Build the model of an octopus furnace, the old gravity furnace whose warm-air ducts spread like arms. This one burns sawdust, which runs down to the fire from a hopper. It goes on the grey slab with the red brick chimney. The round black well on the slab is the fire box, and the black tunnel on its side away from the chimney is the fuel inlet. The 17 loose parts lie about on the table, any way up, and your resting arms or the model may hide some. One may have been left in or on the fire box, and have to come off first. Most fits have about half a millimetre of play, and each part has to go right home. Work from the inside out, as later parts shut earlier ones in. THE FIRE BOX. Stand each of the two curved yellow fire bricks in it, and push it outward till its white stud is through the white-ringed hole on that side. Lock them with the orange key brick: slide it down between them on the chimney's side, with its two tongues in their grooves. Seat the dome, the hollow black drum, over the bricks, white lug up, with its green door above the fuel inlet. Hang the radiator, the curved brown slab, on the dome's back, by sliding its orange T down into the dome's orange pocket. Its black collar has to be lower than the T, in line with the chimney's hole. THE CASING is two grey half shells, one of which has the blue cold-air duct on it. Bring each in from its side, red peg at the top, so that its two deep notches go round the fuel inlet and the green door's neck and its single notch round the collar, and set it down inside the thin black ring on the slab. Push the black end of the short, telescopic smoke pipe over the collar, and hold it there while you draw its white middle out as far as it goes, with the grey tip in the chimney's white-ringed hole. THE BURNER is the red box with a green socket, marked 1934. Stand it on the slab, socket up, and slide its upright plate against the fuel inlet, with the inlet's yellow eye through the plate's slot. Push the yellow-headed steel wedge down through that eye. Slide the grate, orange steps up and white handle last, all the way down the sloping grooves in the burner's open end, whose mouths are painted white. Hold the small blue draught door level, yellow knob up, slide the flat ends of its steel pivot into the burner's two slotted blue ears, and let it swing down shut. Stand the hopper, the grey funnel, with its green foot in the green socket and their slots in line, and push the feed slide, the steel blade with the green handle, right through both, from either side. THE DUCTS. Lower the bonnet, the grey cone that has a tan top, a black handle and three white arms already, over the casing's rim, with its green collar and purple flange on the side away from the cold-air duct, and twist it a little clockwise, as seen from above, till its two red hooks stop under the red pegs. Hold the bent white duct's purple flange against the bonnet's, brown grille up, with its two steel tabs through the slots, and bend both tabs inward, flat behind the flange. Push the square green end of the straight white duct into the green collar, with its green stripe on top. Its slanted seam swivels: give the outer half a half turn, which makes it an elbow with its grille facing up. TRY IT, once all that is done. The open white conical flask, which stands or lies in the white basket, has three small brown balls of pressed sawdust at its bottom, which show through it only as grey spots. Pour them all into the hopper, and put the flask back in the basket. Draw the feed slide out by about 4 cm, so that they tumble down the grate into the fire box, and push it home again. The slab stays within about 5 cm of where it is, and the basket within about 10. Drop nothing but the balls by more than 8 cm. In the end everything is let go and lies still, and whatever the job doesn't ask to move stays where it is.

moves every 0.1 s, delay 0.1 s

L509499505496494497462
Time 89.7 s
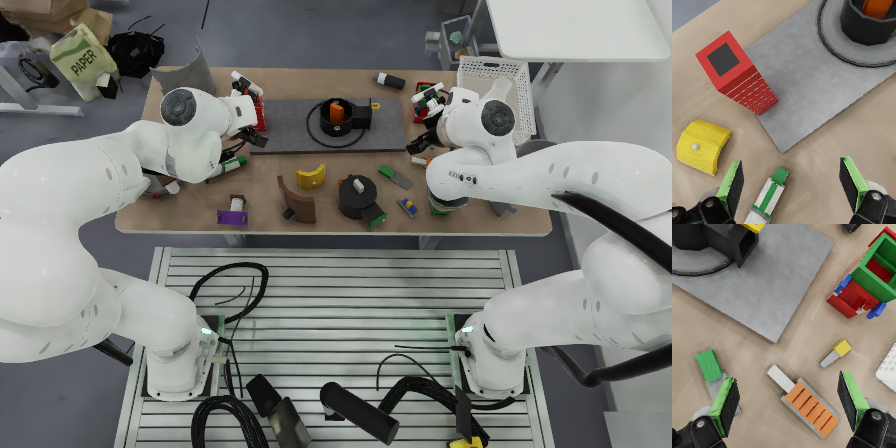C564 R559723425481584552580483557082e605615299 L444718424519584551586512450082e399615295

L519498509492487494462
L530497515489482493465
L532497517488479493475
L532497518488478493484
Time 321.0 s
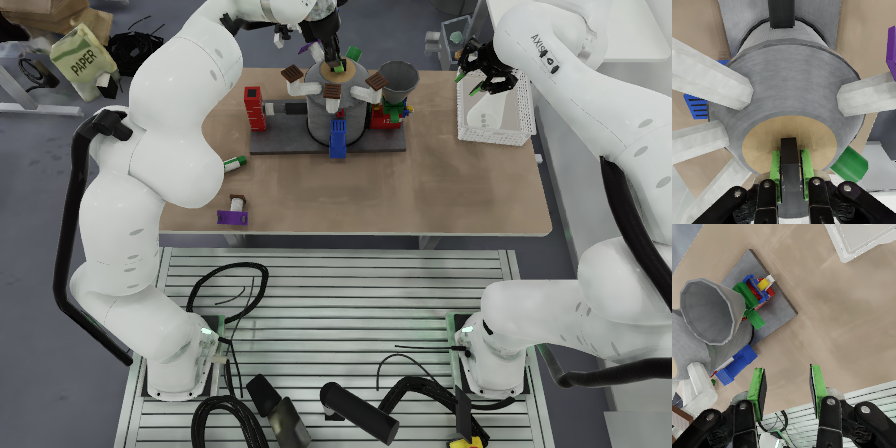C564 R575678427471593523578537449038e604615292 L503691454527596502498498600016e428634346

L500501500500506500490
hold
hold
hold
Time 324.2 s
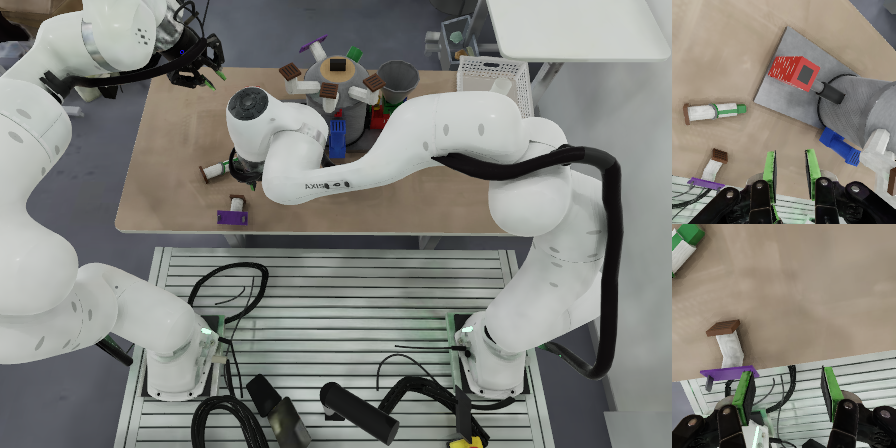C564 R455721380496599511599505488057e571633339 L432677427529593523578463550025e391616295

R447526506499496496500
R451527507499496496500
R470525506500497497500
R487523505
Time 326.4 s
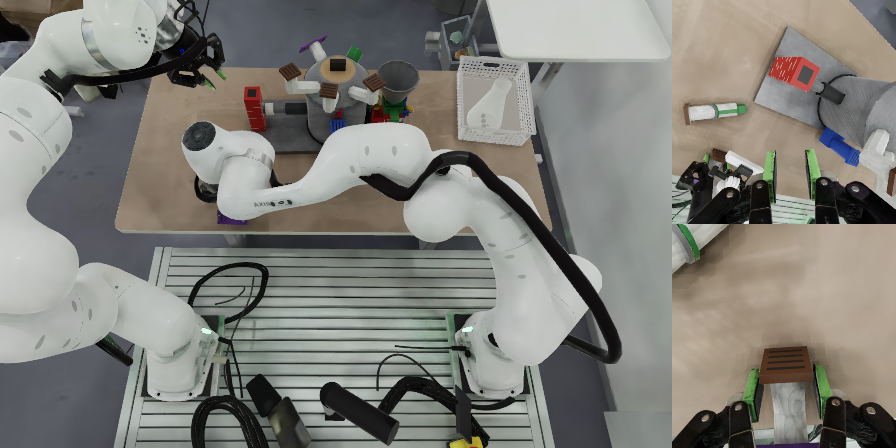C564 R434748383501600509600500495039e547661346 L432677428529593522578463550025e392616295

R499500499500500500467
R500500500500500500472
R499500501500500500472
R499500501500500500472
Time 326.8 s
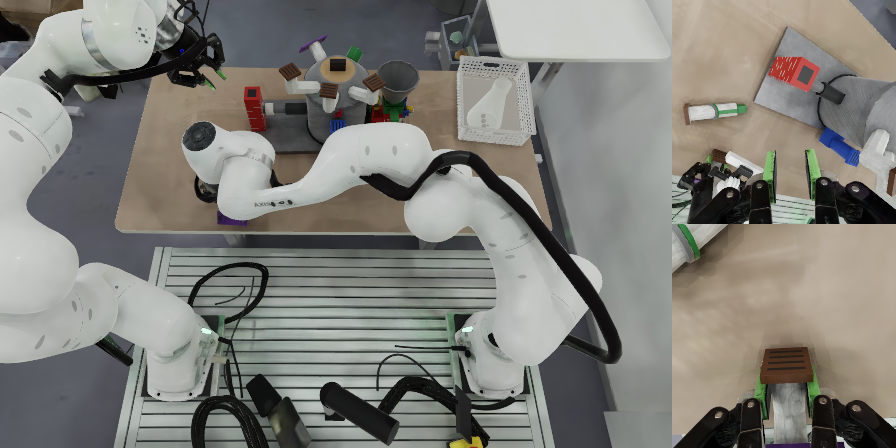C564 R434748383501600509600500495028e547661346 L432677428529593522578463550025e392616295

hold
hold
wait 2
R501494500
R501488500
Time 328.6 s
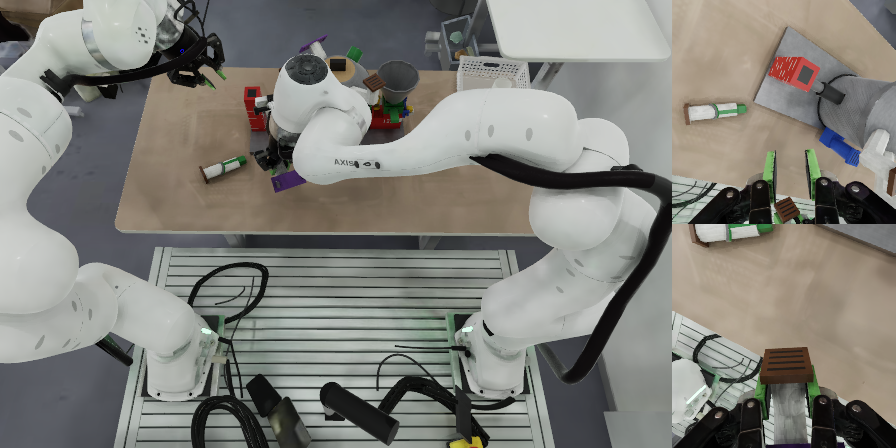C564 R467706388475596508585518549028e587622327 L432677428529593522578463550025e392616295

R523480499503490504490
R523481500503491504490
R526477501503490505490 L511492492502503496533
R530474501503488505490 L522484484504505493533
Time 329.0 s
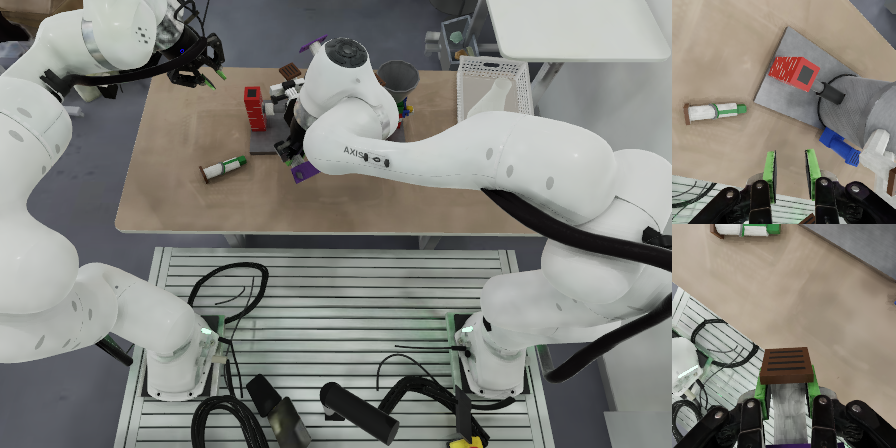C564 R477697389468594508576521562028e589617308 L433677427530593522578463550027e391616294

R535468502504486506490 L537481471507508488531
R537465501505485507490 L543485465508510486521
R543460503507484508490 L548488464509511485512
R546459502508483508490 L546488466510510486500
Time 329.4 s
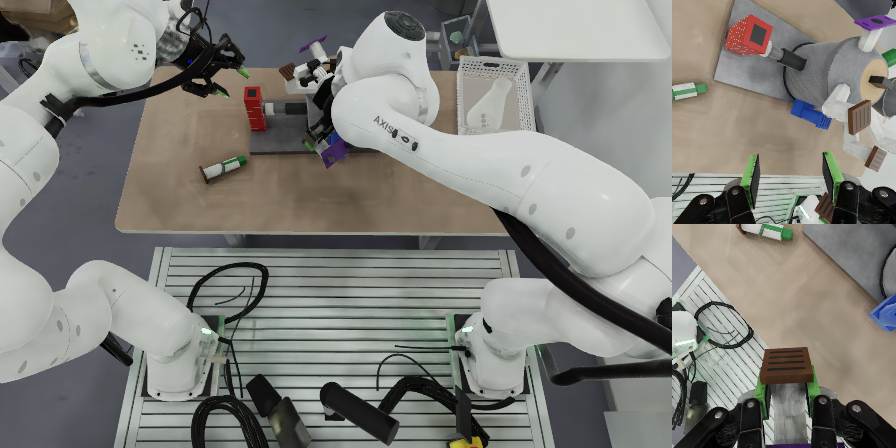C564 R491682391458590507558522578028e591617292 L449670416547584526576446536057e385618285

R537467501506486507490 L546487466510509486500
R527476500504489505490 L546487464510509485500
R512492500502495502490 L545487465511509485500
R504498499 L545487466512508486500
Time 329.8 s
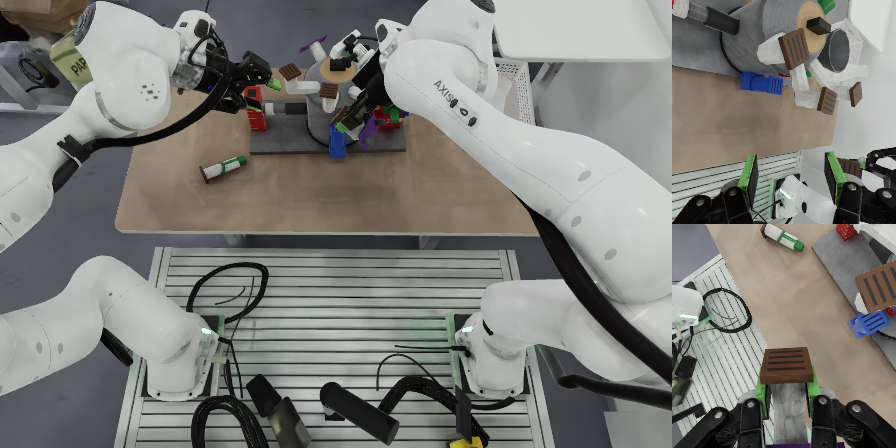C564 R504669392449586505541519589028e595618284 L468663403567568529567428516059e375623277

R499503499 L547488467512507486500
R500502501 L548488467511507486500
R501502501 L538497481508504490500
R501502501 L528505495504502495500
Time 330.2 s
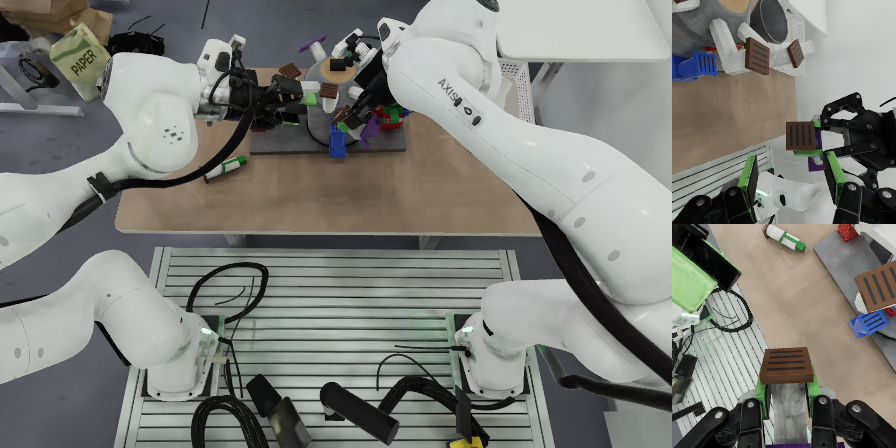C564 R504669391448586505540519590028e596618283 L488658390581550530553415496059e366626278

L512506504
L504500503
L497498500
L498500499
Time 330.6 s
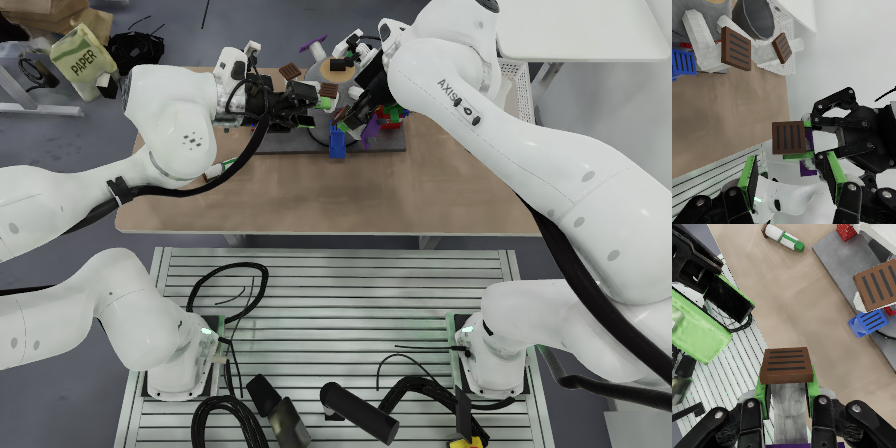C564 R504669392448586505541519589028e596618283 L494659390583547530551414494059e366625283

L499501499
L499501500
hold
hold
hold
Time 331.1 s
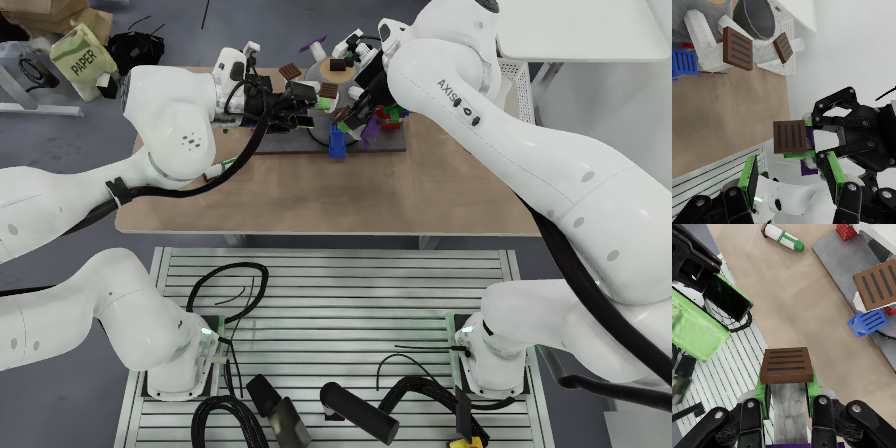C564 R504669392449586505541519589028e596618283 L493660390583547530551414494059e366625283

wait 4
L507503503
L515507505500500501500
L520510508
L520509509
L514506506
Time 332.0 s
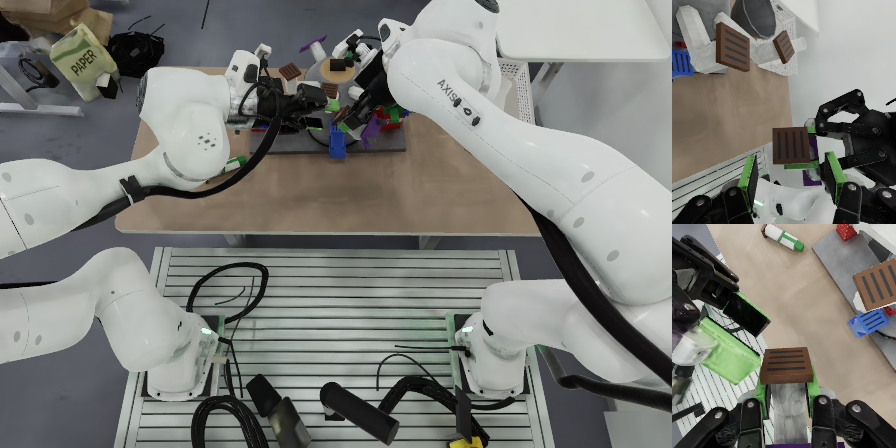C564 R504669392448586505541519589028e596618283 L499663391582548531552415494059e369622287

L511506504
L507503504
L505502503
L503500502500500500460
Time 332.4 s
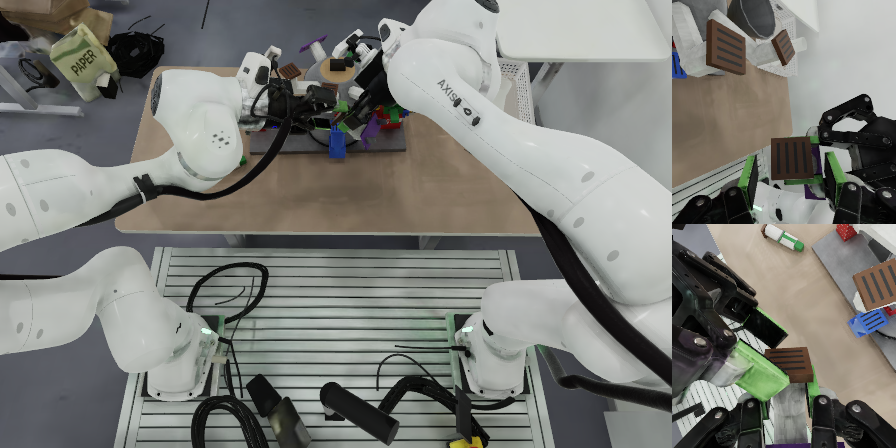C564 R504669392448586505541519589028e596618283 L502665393582548531552415494059e372621292

L502500501500500500460
L501500502500500500460
L501500501500500500460
L501501501500500500462
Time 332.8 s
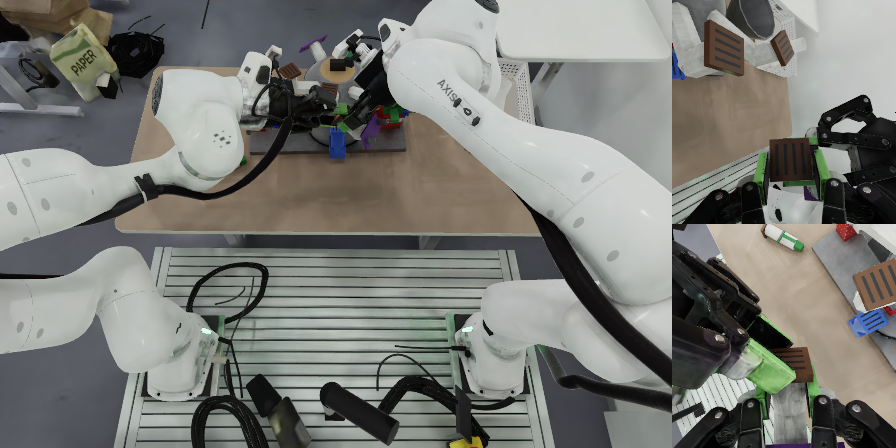C564 R504669392449586505541519589028e596618283 L503665393582548531552415494038e372620292

L501501501500500500462
R500500500500500500514 L501500501500500500463
R499499499500500500513
R499499499500500500513
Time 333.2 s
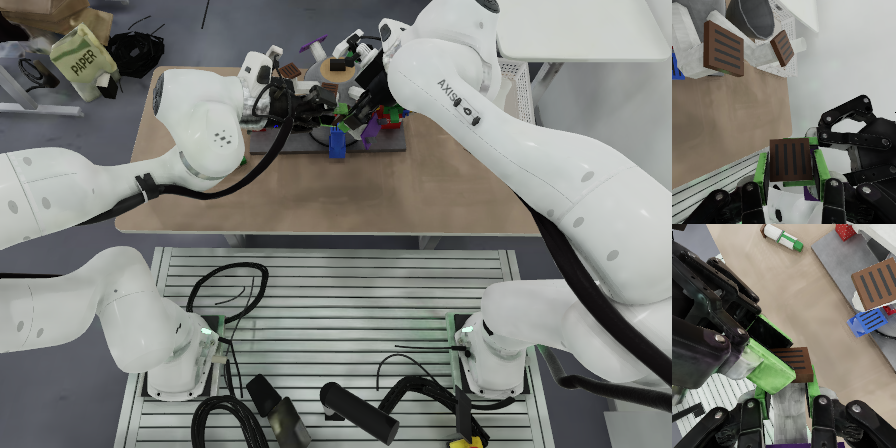C564 R504669392448586505541519589032e596618283 L503665393582548531552415494038e372620292

R501500500500500500506
R505495500
R508489499
R511483498
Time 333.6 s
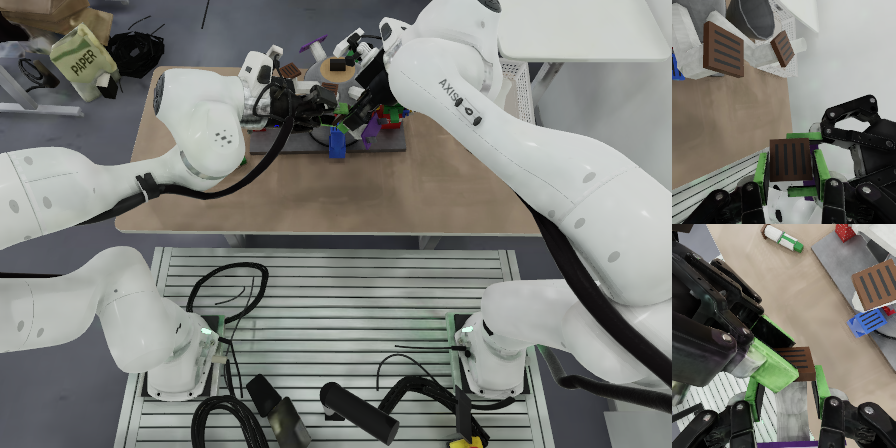C564 R505668392448585506541519589042e596618283 L503665393582548531552415494038e372620293

R514481499
R519485503499503499500
R522488506498505498500
R527494510497507497500
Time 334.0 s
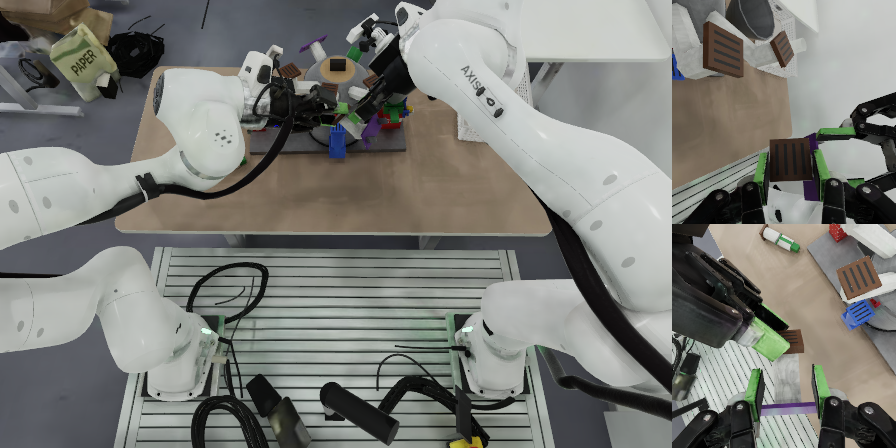C564 R511661393449586506543520588042e597618281 L503665393582548531552415494038e372620292

R530496513497509497500
R537501518496512497500
R540504520496514497500
R545508523495515497500
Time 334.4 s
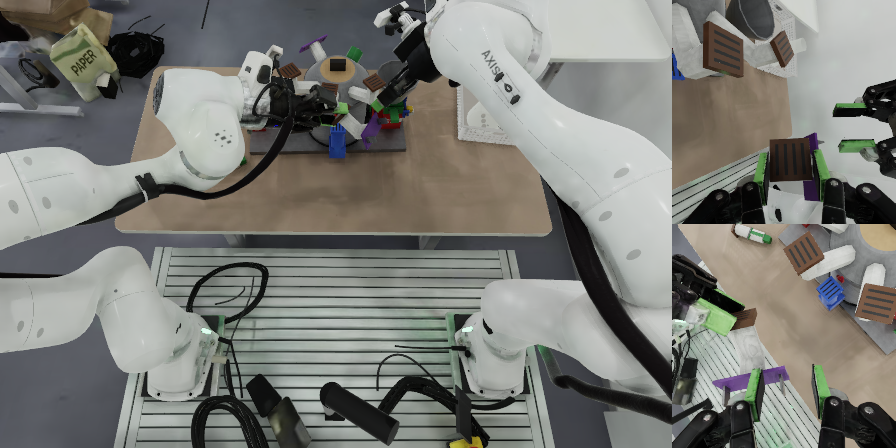C564 R524660399453588510557522579042e597618282 L503665393582548531552415494038e372620292

R548510524495516497500
R550512526495517497500 L493489512503501503490
R551513527496519497500 L485477524507503505490
R551516527496519497500 L482466542511505509490
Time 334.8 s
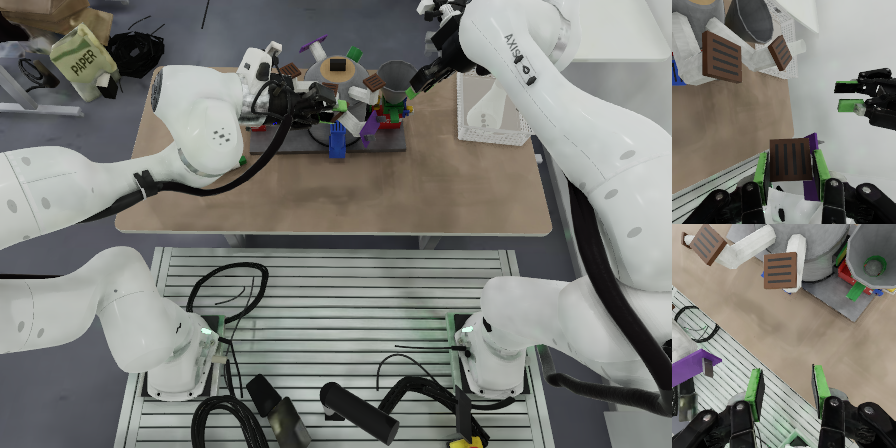C564 R545664410459590514576524561042e596617284 L501662396582548532554416490038e373620292

R552519527496519497500 L486467551514507511490
R550522527497519498500 L490473561515507512490
R549525526498519498500 L489478563515507512490
R537522519498515498500 L486487564514508512490
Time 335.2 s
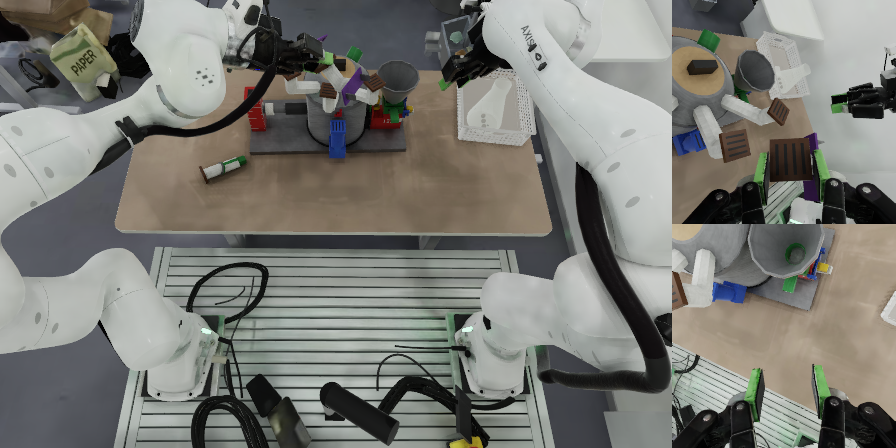C564 R566672422467592520590525535042e596617289 L494649417577554535564430469038e381617297

R527517515498511498500 L486492565513508512490
R511507508499505499500 L486497567513508512490
R504502503 L488498567514509512490
L488502565513510511490
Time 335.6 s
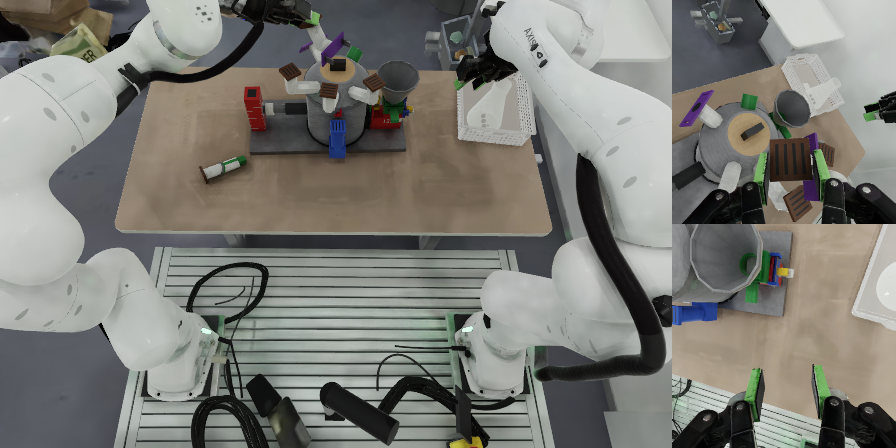C564 R575678427471593522595524523042e596616293 L486647444570561538571451449038e395616311

L487506566513510511490
L488517563513510512490
L489524561513510513490
L490532555511510512490
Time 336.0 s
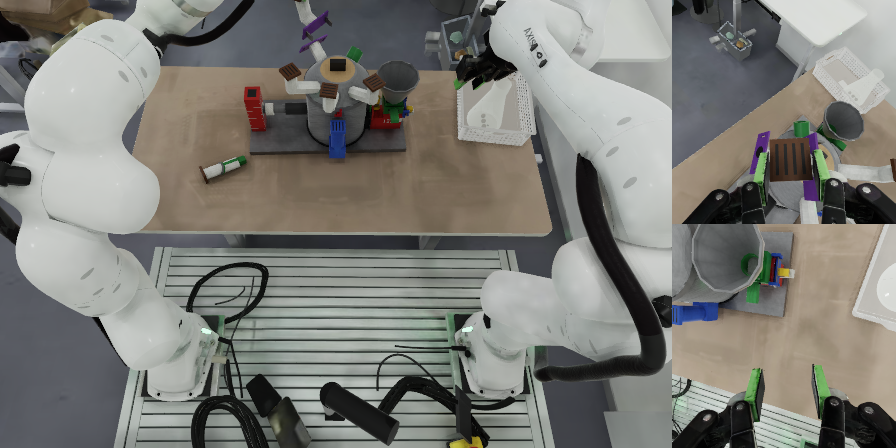C564 R575678427471593522594524523042e596616293 L479652469563566541569476432038e412620327

L490534550510509511490
L496534536509508509490
L501533526508507508490
L507521508505504504490
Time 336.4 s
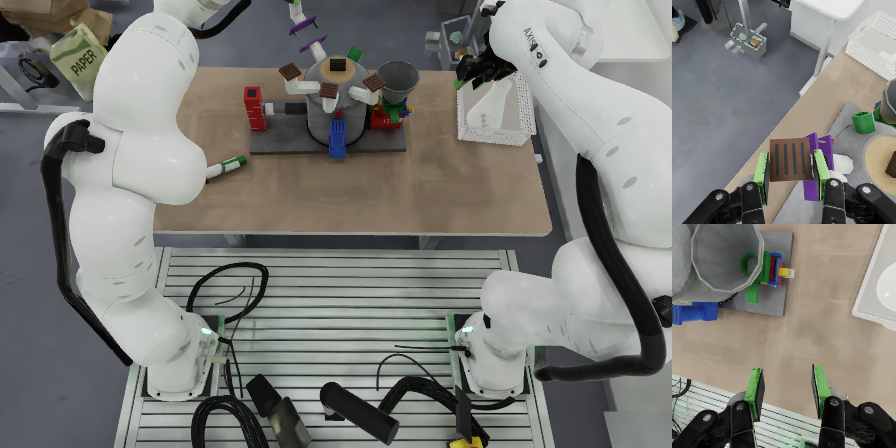C564 R575678427472593522595523523042e596616293 L475668488557571542561499421038e422629341

L507512497
L505503493
L501502496
hold
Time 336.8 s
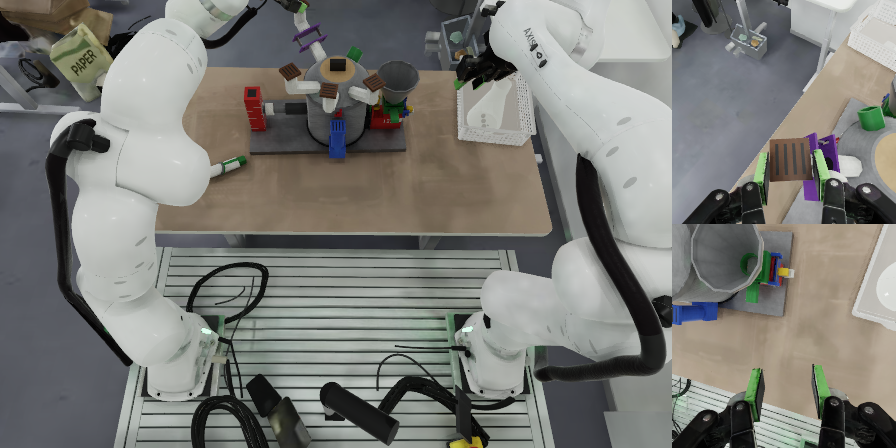C564 R575678427472593522595523523042e596616293 L477671487557570543560500420038e423629341

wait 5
L502502501500502500490
L505503501500503500490
L504502501
hold
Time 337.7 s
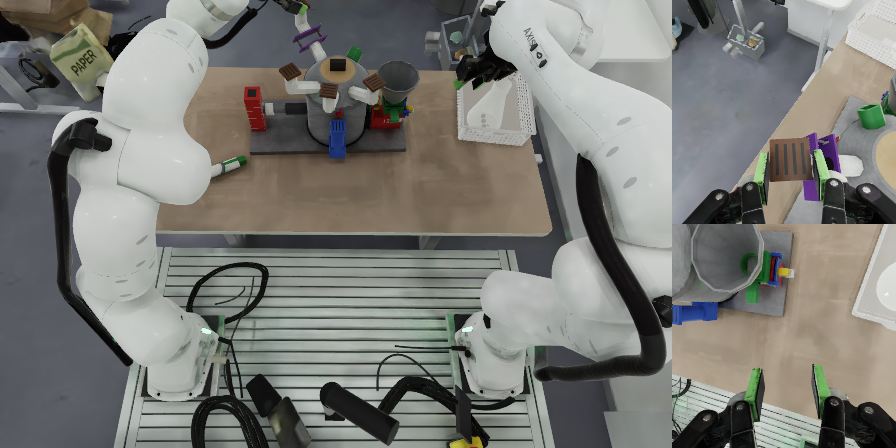C564 R575678427472593522595523523042e596616293 L478672487557571542558501419038e423630342

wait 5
L500499499
L499499499499501499490
L500500498
hold
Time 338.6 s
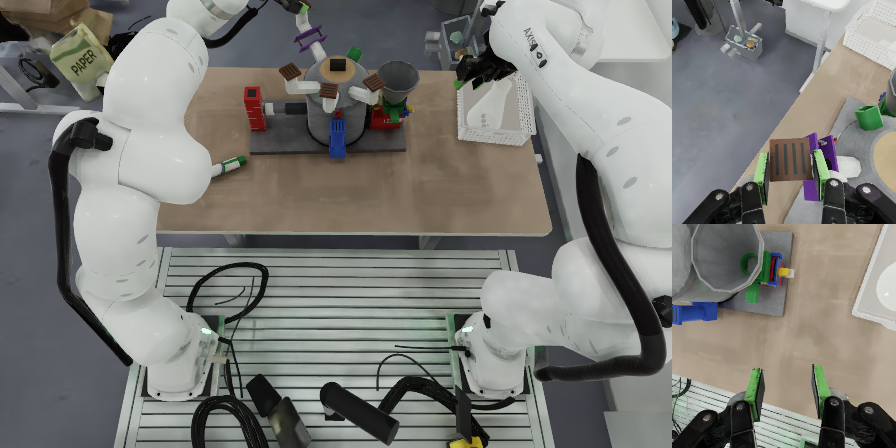C564 R575678427472593522595523523042e596616293 L478672487558570541558499418038e423630342

L503502498
L504503496
L504504494
L504503494
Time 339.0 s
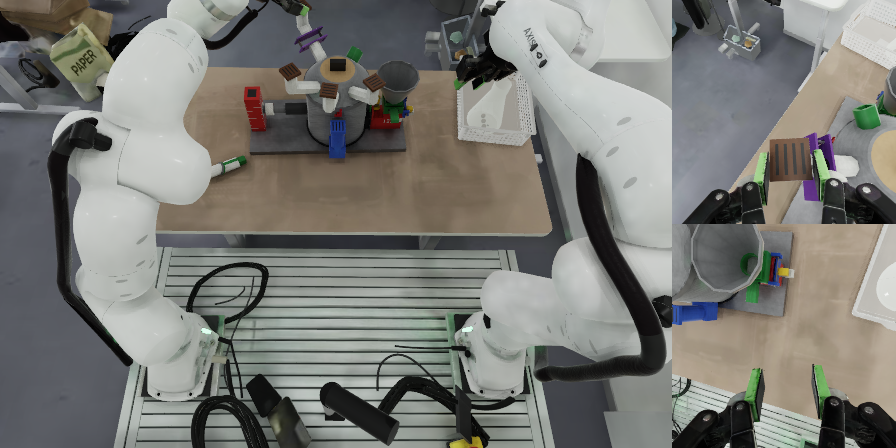C564 R575678427472593522595523523042e596616293 L479673486559570540557499418038e423629342

L504504493
L504504494
L504504494
L504504494
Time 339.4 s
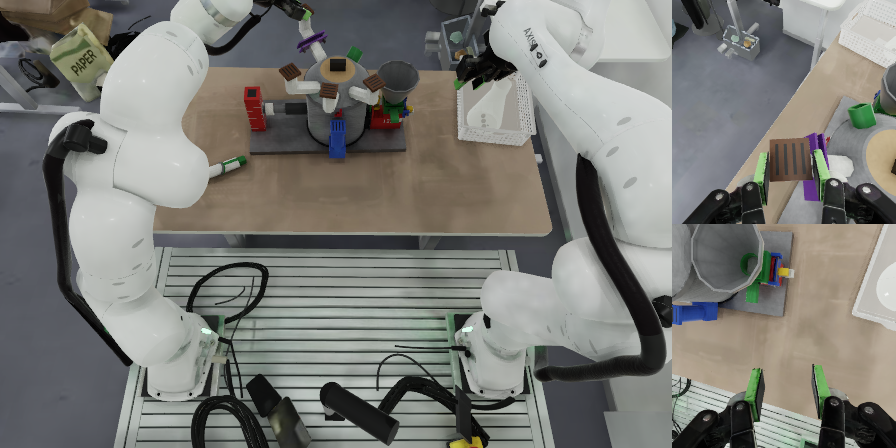C564 R575678427472593522595523523042e596616293 L480674484559570540557499418038e423628340

L504503494
L503502496
L501501497
L501501498
